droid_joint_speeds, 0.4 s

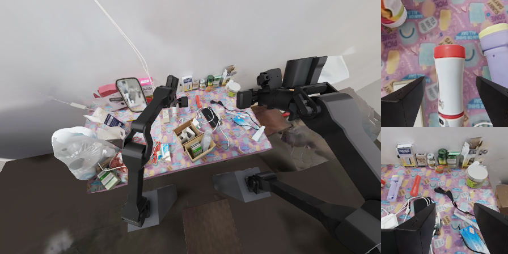R joints 0 70 75 -44 -1 -1, 353 -273 289, 78 3 -63, 3 -100 0, 41. L joints -25 139 125 -49 -7 -15, 533 52 69, 46 -7 -88, -15 -99 0, 58. Camera 87 28 631, 43 -8 -90, -20 -98 -1

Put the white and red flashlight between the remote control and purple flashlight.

[0.00, 0.00, 0.00, 0.00, 0.00, 0.00, 0.52, 0.03, -0.09, -0.04, -0.02, 0.01, 0.02, 0.32]
